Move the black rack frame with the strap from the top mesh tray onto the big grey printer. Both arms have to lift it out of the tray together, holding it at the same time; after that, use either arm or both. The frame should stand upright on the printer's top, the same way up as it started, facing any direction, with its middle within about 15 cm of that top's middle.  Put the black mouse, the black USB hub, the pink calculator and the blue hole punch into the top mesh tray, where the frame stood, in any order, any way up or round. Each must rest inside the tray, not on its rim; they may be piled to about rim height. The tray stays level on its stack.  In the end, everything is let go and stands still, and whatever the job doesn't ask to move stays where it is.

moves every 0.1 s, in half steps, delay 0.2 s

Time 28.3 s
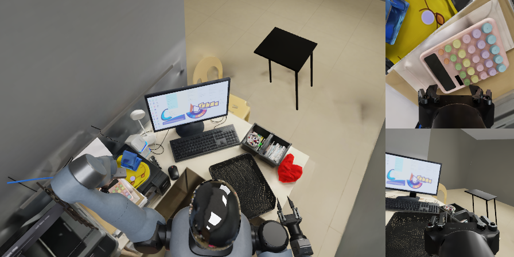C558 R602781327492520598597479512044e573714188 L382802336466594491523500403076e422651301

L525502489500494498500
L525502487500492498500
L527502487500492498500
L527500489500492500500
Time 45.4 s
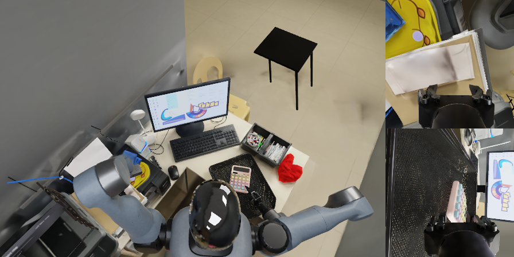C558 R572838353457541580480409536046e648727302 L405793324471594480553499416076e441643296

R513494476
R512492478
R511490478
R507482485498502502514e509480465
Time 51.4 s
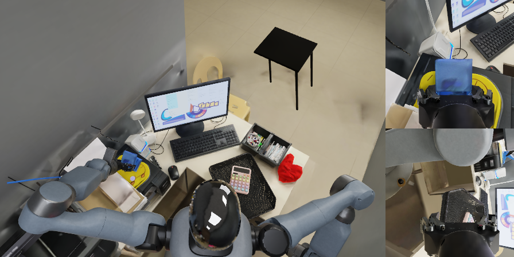C558 R576826301439554558470416546080e644715310 L410803378518587545593500464078e397667285

L502468502
L499468504
L499468504
L499468504
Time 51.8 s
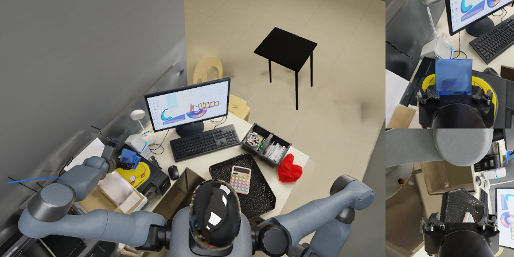C558 R576826301439554558470416546080e644715310 L410797378518587545593500463078e400664282

L499466504
L499466504
L499478504
L501490506
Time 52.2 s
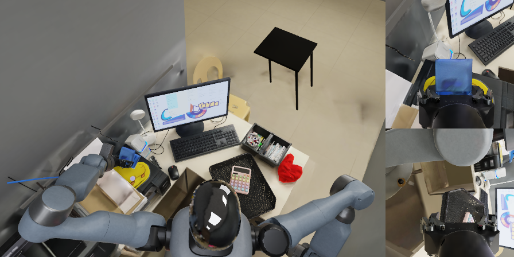C558 R576826301439554558470416546080e644715310 L410791378518587545593499464078e403661280

L501494504
L499494504
L499496504
L499496504
L499496504
L500496502
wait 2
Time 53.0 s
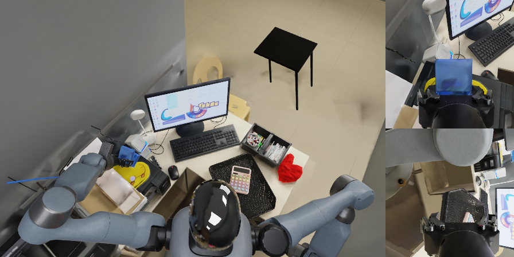C558 R576826301439554558470416546080e644715310 L410789378518587546593500463078e404660279

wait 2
L504500503e501498504
L511502508499504504490e505496515
L523506519498512508490e508494532
L538512526496518511490e511494549
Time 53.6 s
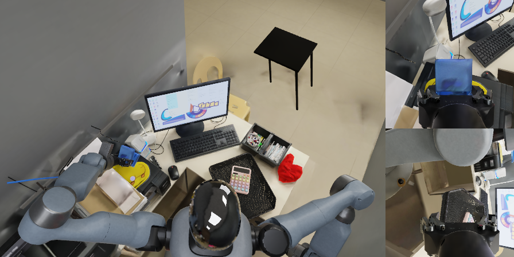C558 R576826301439554558470416546080e644715310 L411789379518587546593500463078e404660280

L553516533495522513490e516494564
L570522538495526513490e520494575
L588532538496530511490e521500588
L607542535496534511490e524508596
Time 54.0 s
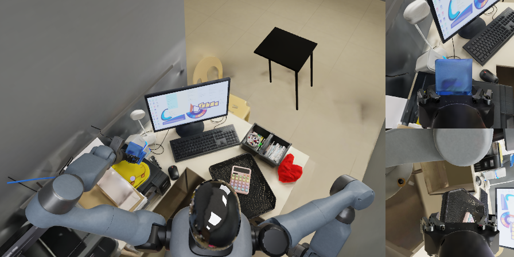C558 R576826301439554558470416546080e644715310 L418790384517589542588506453078e406658288

L631552530494538509490e526516605
L651560518493540505490e529526610
L666564504494540501490e529538610
L680566489493540495490e530548608
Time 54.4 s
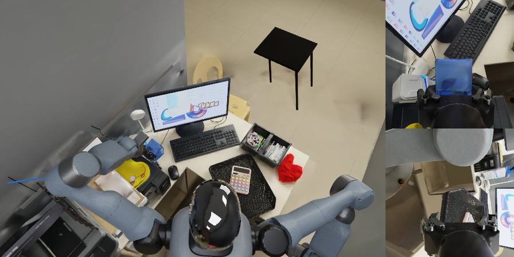C558 R576826301439554558470416546080e644715310 L440798392519591536573511433078e411660307

L689564472494538491490e529558603
L692558458494536487490e528566597
L691548442493534482490e527572589
L682536434492530480490e525576580
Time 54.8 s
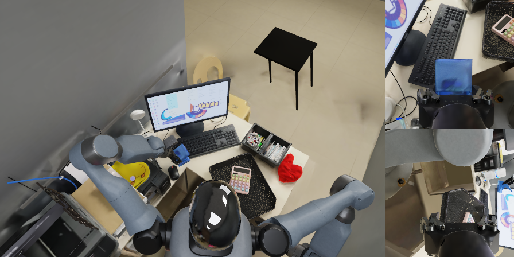C558 R576826301439554558470416546080e644715310 L482812390532592524549506413078e418671332

L669524429492526480490e525576568
L650512434494520480490e521572557
L627504437494516480490e517566546
L600498446493512484490e513554535
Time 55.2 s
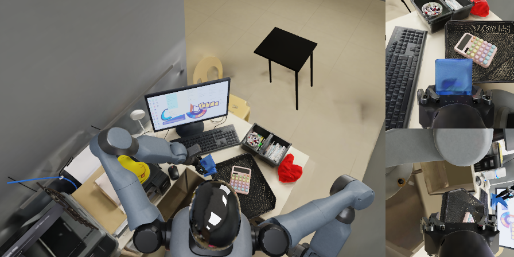C558 R576826301439554558470416546080e644715310 L519818377548587511530496405078e424685347

L573496461496508489490e511542525
L543496478498504491490e506524513
L516500491e501510504
L505500497
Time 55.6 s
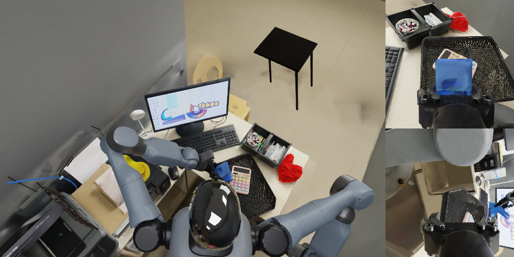C558 R576826301439554558470416546080e644715310 L537818367558582504522490403078e426695354

hold
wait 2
L525524456502516509490e529522520
L582564365508550520490e591574557
L633570292515572517490e637620572
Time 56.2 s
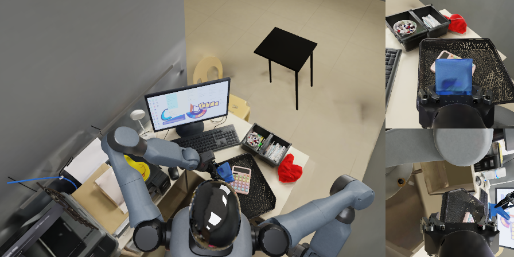C558 R576826301439554558470416546080e644715310 L539818366557582503520490402078e429698356

L619538320511558504490e615612549
L556508413502524498490e549554518
L511502488
hold
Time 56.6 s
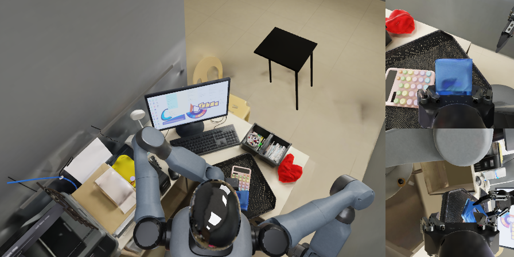C558 R576826301439554558470416546080e644715310 L559829334548587490481499402078e449715365

hold
hold
L500512500
L500524502
L498530500
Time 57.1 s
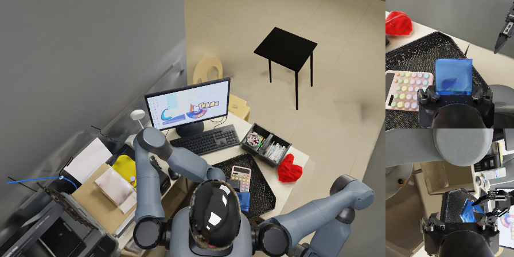C558 R576826301439554558470416546080e644715310 L560829333548587490481500402078e450716366

L500528500
L500528498
L500528500
L498528498
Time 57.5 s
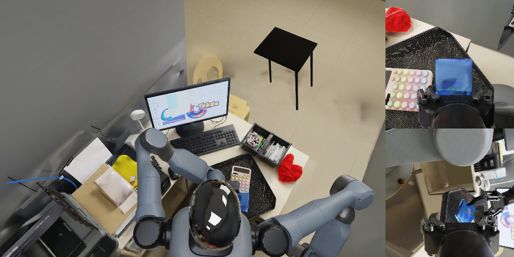C558 R576826301439554558470416546080e644715310 L560834334548587490481500402078e451720366

L500528500
L500518498500500500519
L500506500500500500519
L498502498500500500516
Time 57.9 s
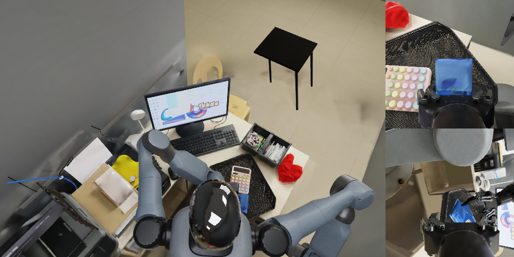C558 R576826301439554558470416546080e644715310 L560840334548587490481500402079e452723367

L498502498500500500505
hold
L496502497
hold
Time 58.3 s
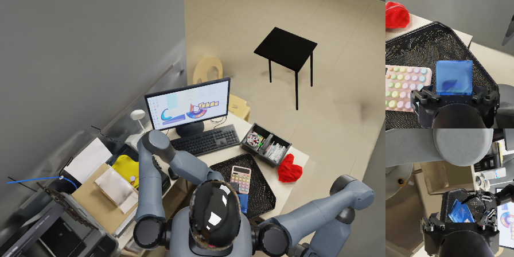C558 R576826301439554558470416546080e644715310 L560840334549587491481500402097e452723367

L498490500
L500476500
L502468502
L500468502
L500478502
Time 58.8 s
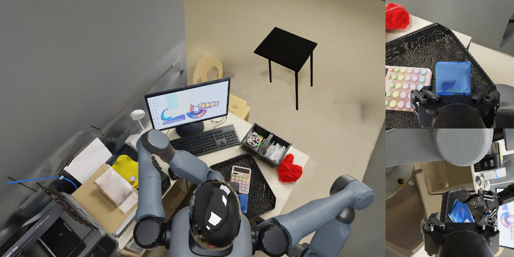C558 R576826301439554558470416546080e644715310 L560837333549587490481500402097e452722367

L500478500
L498474500
L500468502
L500468502e503462496
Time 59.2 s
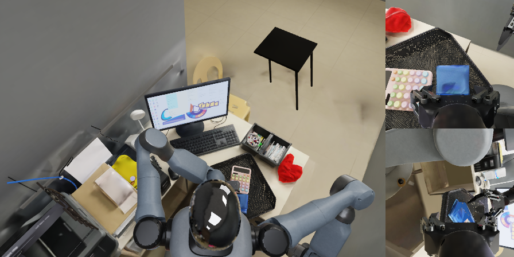C558 R576826301439554558470416546080e644715310 L560832333549587490481500402097e451718366

L502476500e507466495
L500478500
L498474500
L500468502
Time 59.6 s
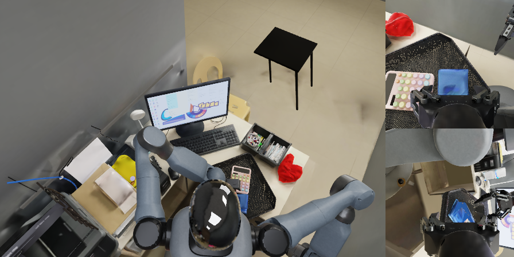C558 R576826301439554558470416546080e644715310 L560827334549587491481500402097e450713365

L500470502
L500478500e507466493
L500490500e511474496
hold
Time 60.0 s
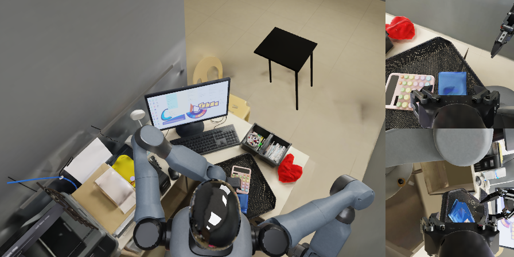C558 R576826301439554558470416546080e644715310 L560822333549587490481500402097e449709365

hold
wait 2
L504498503e502498500
L512492513501502494500e496500499
L523484529502504488500e486502499
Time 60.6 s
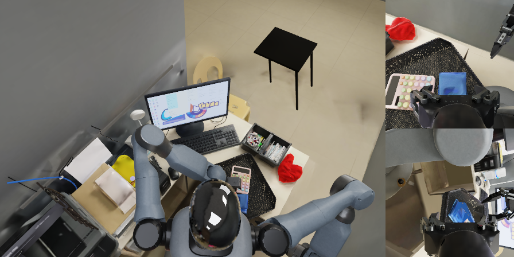C558 R576826301439554558470416546080e644715310 L560821334549587491481500402097e450706364

L528480544503504482500e476506497
L532474555504506478500e470510498
L527472560507510477500e464512497
L521470567509514475500e460514494
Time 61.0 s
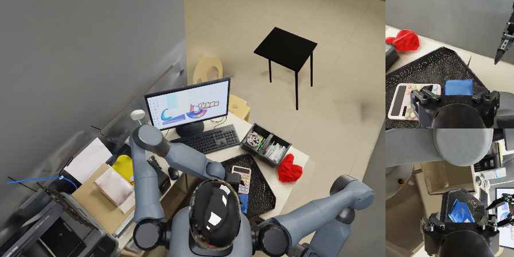C558 R576826301439554558470416546080e644715310 L565818337555583490477503403097e448707364

L505474568511518476500e456516493
L488482573514522480500e453516491
L468494569517526485500e453518491
L446506569520530490500e449518488
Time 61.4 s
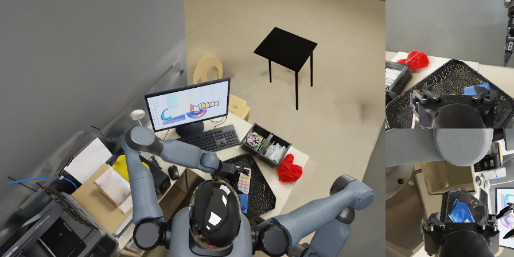C558 R576826301439554558470416546080e644715310 L568811350569571486464516408097e438710362

L418524563521534498500e448518486
L396540563521534506500e448518484
L372556562522534512500e451518482
L350568560523536519500e451518480
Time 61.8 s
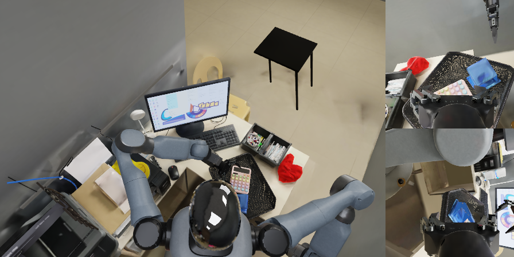C558 R576826301439554558470416546080e644715310 L555813362568570478443531424097e428713360

L330576558521534527500e453518479
L319574558518532532500e457516479
L312570555514530533500e461516480
L313560551511526535500e465514481
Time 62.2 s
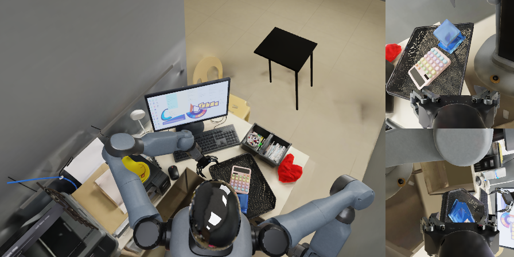C558 R576826301439554558470416546080e644715310 L521827373548584473419530450097e418716356

L320552546510520534500e467512481
L342538538508516530500e473510482
L366528529505514527500e478508486
L402516519504510519500e485506491
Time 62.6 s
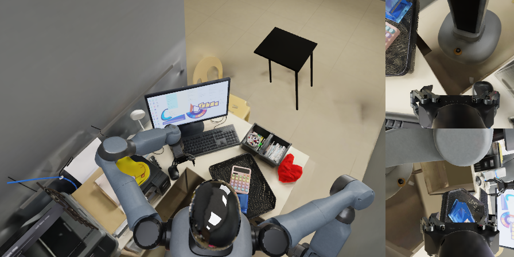C558 R576826301439554558470416546080e644715310 L483839383519595474405511470097e412719352

L444510513502504511500e489504494
L476504506e496502497
L495502503
hold
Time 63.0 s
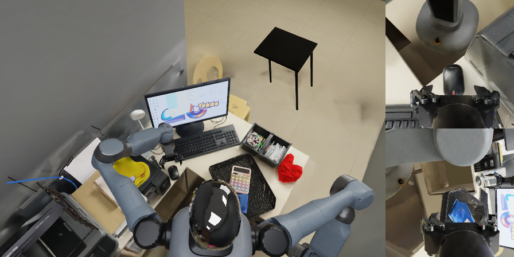C558 R576826301439554558470416546080e644715310 L465842386506597475403500476097e409720350

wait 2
L499512496500498500500
L498522491500494500500
L496528489500492500500
L496528487
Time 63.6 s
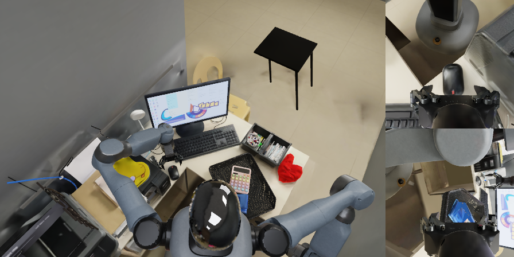C558 R576826301439554558470416546080e644715310 L465843386506597476403500475097e409720350

L498528487
L502526488
L502526490
L501514496500498500460
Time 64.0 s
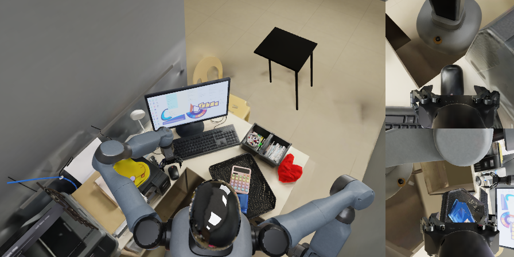C558 R576826301439554558470416546080e644715310 L465849384507597476404500472097e408723350

L498506500500498500460
L500500502500498500460
L500500500500498500476
L498500500500500500485
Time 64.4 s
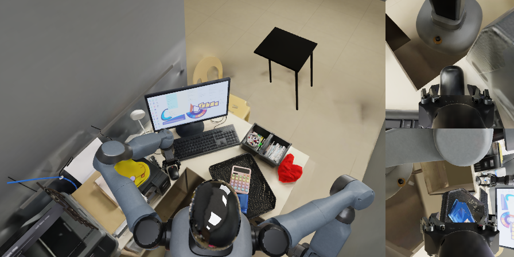C558 R576826301439554558470416546080e644715310 L465851383507597476404500472064e408724350

L498500500500500500485
L500500500500500500485
L500488500
L500476500
L502468502
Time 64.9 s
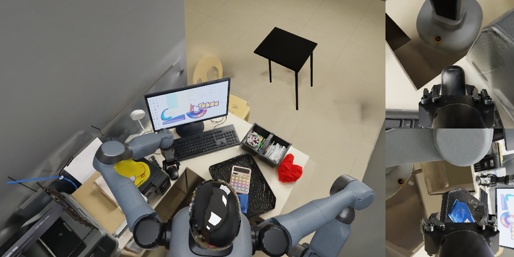C558 R576826301439554558470416546080e644715310 L465851383507597476404500471060e408724350

L502468502
L502468502
L502468502
L504468503
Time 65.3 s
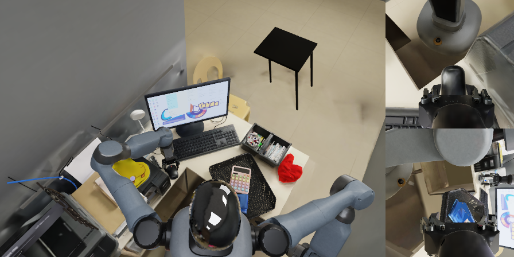C558 R576826301439554558470416546080e644715310 L465846383507597475404499471060e407722349

L504468503
L504468503
L502468502
L502480502
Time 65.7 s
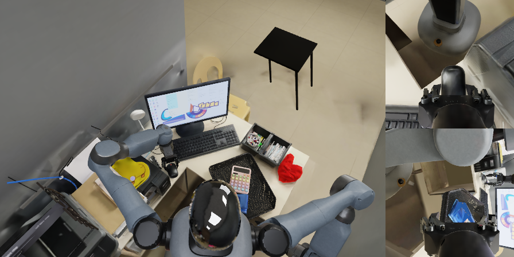C558 R576826301439554558470416546080e644715310 L465840383507597475404499471060e406718348

L502492502
hold
hold
hold
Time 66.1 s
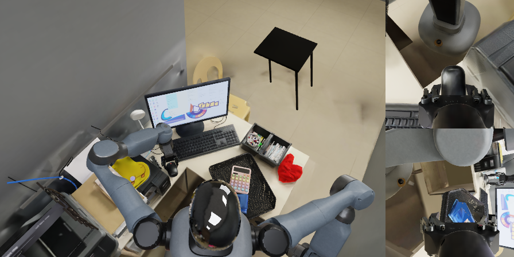C558 R576826301439554558470416546080e644715310 L465837383507597476404499471060e406717348

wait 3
L526494505502504498490e511500508
L593482514507514493490e539500530
L680466517513528486490e581500557
L751452497514538480490e615504570
L787440463515542474490e636510567
L795434422512544472490e642512556
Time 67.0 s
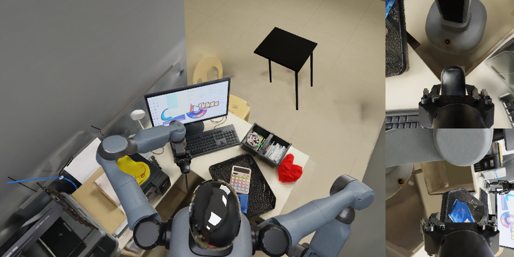C558 R576826301439554558470416546080e644715310 L491831386510598481401508485060e417717354

L761434395507540473490e635516541
L704442394503532476490e609514526
L621464424501518484490e567510511
L547488468499506494490e526506503
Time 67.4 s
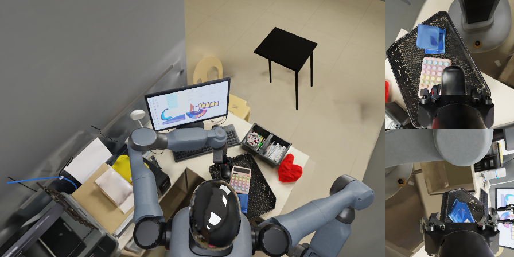C558 R576826301439554558470416546080e644715310 L548817370524596484405527515060e443718365

L507500493
hold
hold
hold
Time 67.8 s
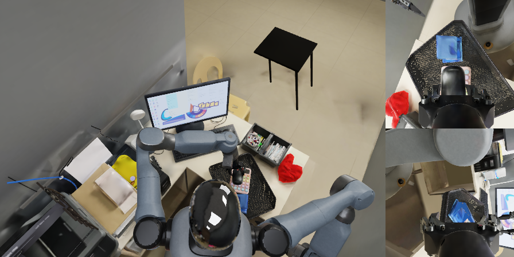C558 R576826301439554558470416546080e644715310 L558814364528594482407531520060e450719366

L502514500
L502526500
L500532498
L498530498
L500530500e498536502
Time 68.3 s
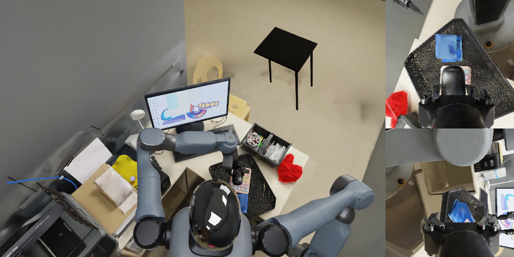C558 R576826301439554558470416546080e644715310 L558817364528594482407531520060e451721366

L500532500e498540502
L500532498
L500528500
L500530500
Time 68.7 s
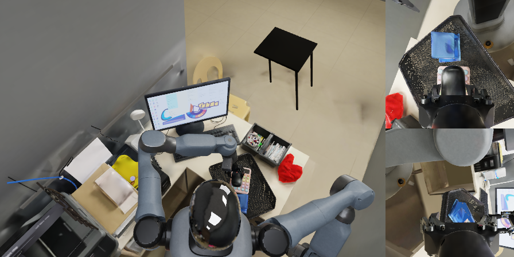C558 R576826301439554558470416546080e644715310 L558822363528594482407531521060e451727367

L500530500
L500532500
L500530500
L500530498
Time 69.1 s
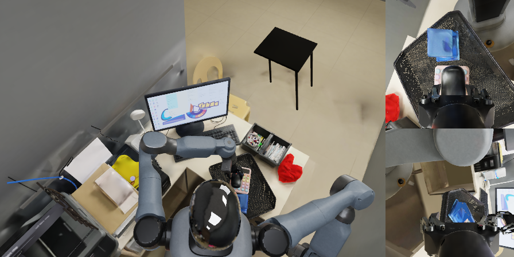C558 R576826301439554558470416546080e644715310 L558828364528594482407531520060e451730367

L500530498
L500524498
L500522498
L500522500
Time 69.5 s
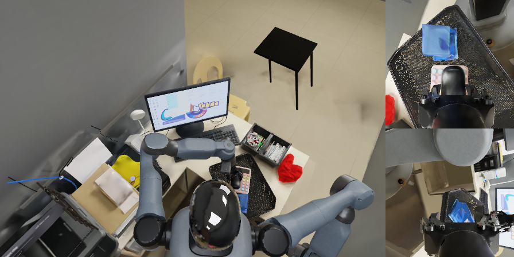C558 R576826301439554558470416546080e644715310 L558834364528594482407531520060e452733366

L498518498
L500510498500500500517
L502504498500500500517
L500502500500500500513
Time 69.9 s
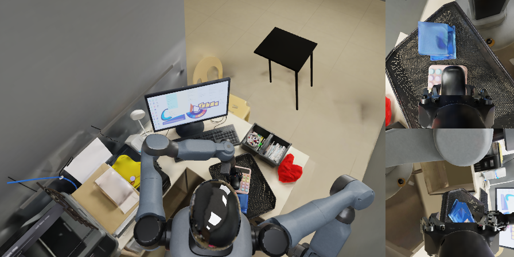C558 R576826301439554558470416546080e644715310 L558837364528594482407531520060e452735366

hold
hold
hold
hold
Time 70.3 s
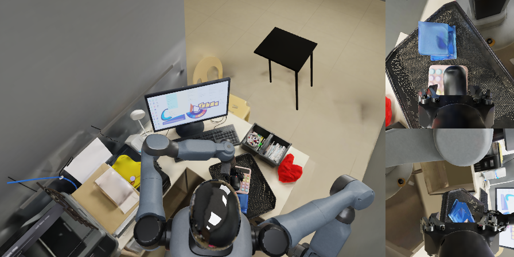C558 R576826301439554558470416546080e644715310 L558837364528594482407531520075e453735366

L500490500
L500478500
L500468502
L500474502
L500476502
L500472500
